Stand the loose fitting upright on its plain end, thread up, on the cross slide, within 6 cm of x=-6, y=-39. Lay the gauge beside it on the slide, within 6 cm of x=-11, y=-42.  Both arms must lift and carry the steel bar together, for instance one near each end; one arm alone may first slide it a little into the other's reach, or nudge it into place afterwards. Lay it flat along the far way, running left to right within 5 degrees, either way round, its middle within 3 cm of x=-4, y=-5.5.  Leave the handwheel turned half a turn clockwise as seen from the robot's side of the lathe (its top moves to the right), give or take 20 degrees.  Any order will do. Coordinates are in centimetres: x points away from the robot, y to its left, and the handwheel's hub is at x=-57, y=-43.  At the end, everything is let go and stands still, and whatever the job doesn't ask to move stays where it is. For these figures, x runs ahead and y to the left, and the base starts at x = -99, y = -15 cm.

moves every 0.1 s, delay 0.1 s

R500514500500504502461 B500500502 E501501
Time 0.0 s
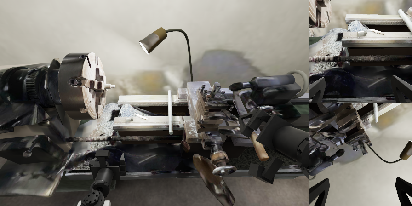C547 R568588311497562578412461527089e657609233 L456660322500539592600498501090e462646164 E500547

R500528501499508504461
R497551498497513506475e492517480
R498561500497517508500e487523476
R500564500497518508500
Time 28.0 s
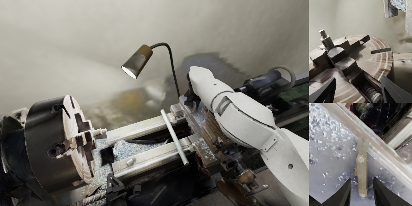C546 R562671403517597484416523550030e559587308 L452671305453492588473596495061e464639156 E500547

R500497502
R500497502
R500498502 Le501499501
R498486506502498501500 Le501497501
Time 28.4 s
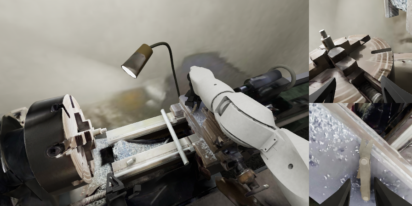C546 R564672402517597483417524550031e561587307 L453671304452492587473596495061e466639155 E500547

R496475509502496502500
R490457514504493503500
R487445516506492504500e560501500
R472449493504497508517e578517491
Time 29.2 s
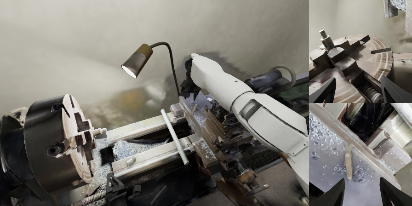C546 R551654400506599487414512549047e583591305 L453671304453492588473596495061e466639155 E500547

R420483422495505519500e543526476
R419492422493505519500e530524477
R424500426492505517500e518523480
R436511437492505512500
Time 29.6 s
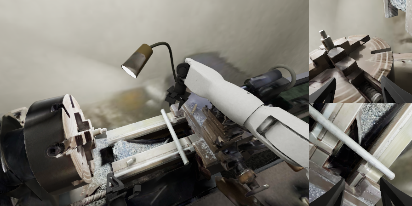C546 R528649381485597482417497556047e595598300 L453671304453492588473596495061e466639155 E500547

R447517450492505509500
R449522453490506508500
R447524453488506507500e484517489
R447529453486507506500e479515490
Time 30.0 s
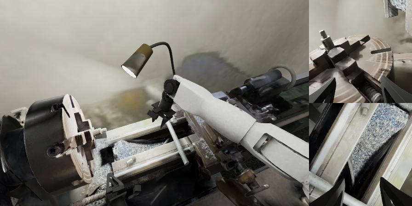C546 R502657357467590471425493565047e593610293 L453671304453491588473596495061e466639155 E500547

R452531456485507504500
R458532462485508503500
R463537464484507501500
R472529472487505500500e474511490
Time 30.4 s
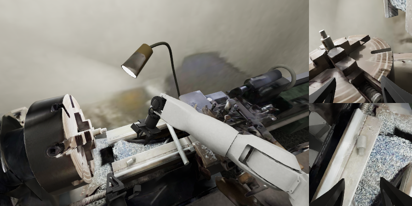C546 R486668343459582460432502573047e586616289 L453671304453491588473596495061e466639155 E500547

R478520480491504500500e480504494
R488506492496502501500
R495497501
R499496502
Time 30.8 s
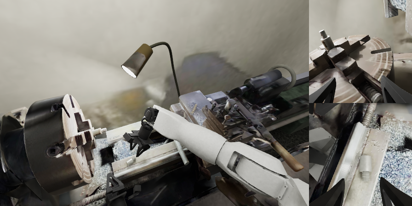C546 R477679333457576451436512576047e578621286 L453671304453491588473596495061e466639155 E500547

R499497501
R500497501e497496500
R500497502e497496500
R499496502e497495500
R499496502
R500497501
R500497502
R499496502e497496500
R499496502
R500497501
R495512497500500498500
R489527492499500496500
R485534487499500496500
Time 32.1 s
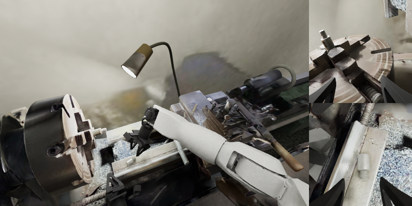C546 R477681334457576452438513577047e577622286 L453671304453491588473596495061e466639155 E500547

R478531479
R482519483
R490510491
R496503498500500500460
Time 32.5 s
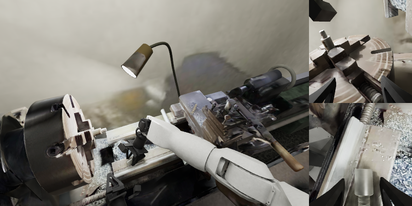C546 R471693327459577451438516577047e570625283 L453671304453491588473596495061e466639155 E500547

R499499502500500500460
R500498502500500500467
R500498501500500500476
R501498501500499500476
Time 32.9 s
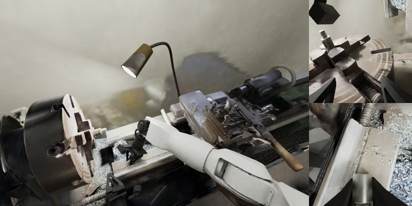C546 R470694327459577451438516577024e569625283 L453671304453491588473596495061e466639155 E500547

R501498502501499500476
R501498502
R501498502
R500497502
R500497502
R500497502
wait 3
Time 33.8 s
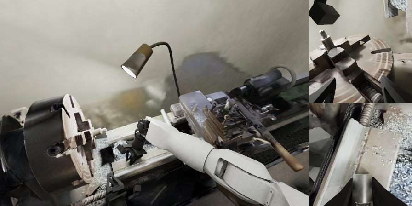C546 R470694327459577451438516577024e569625283 L453671304453491588473596495061e466639155 E500547

R500485501
R500470501
R514460516505500493490
R528457532512500486490
R540463545517499481490
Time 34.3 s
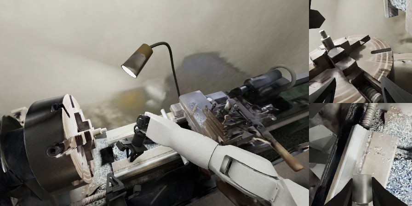C546 R473684329465582454438517577024e574621286 L453671304453491588473596495061e466639155 E500547

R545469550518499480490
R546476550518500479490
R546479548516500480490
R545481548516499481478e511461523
